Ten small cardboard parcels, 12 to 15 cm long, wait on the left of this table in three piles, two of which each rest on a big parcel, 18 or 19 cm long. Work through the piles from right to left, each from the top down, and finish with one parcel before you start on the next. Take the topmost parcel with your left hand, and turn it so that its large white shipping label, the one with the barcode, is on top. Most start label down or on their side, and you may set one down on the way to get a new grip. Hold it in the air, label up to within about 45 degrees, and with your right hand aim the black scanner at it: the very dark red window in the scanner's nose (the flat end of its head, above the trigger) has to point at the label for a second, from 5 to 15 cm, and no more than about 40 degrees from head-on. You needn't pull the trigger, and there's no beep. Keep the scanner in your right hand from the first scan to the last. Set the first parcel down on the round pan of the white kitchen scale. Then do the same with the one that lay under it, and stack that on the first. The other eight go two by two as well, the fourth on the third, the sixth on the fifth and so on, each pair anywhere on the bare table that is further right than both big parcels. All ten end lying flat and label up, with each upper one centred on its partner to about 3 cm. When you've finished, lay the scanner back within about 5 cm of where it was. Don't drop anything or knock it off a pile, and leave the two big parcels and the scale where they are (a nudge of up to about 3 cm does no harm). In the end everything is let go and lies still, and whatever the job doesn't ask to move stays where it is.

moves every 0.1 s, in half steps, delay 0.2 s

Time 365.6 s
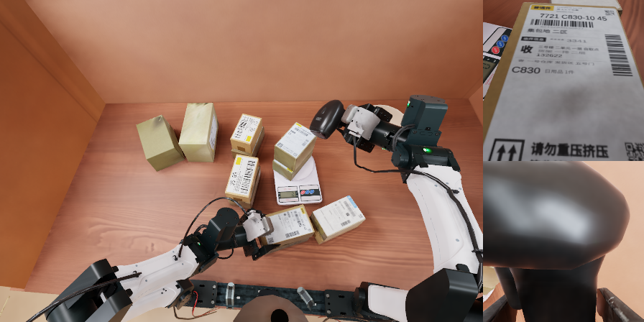C560 R556631354451542577546437563055 L507684294585547523527498404083

hold
R496502498
R496502500
hold
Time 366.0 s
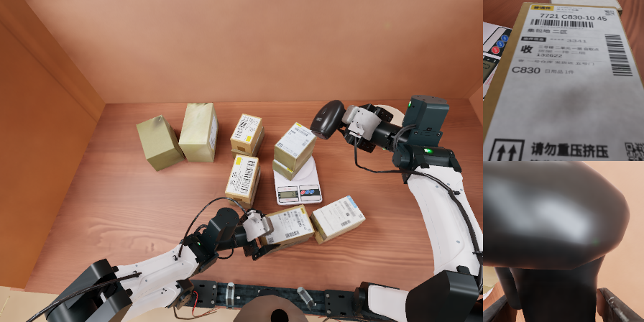C560 R556632354451542577545437563055 L507684294585547523527498404083

hold
hold
R519518492492508503490 L500500502500500500514
R543536484484516503490 L500500502500500500510
R562548477476522504490 L500480500500500500508
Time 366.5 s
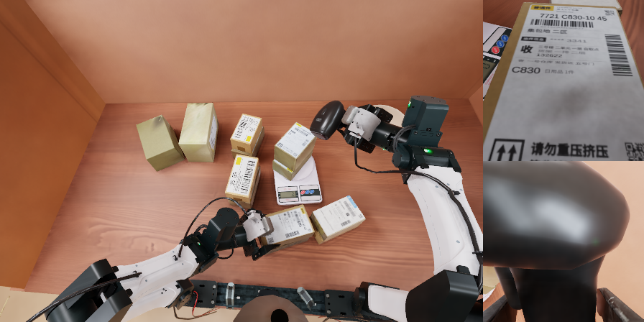C560 R557633353452543576546439564055 L507684294585547523527498404088

R570546476476524504490 L500460500
R566540478480524502490 L506436505504500496500
R568542478480524502490 L515404515509500491500
R570544476480524500490 L515398513509500491500
